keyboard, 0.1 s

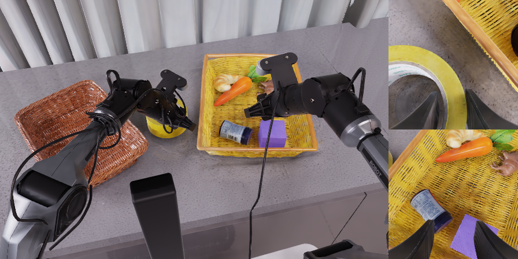R 150 534 535, -24 74 62, 94 1 35, 37. L -53 633 587, 37 83 42, 77 -2 -64, 22. Camera 698, -2 75 66, 100 3 0

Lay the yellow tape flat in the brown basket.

L> a4 r24 i2 q1 l1 x22
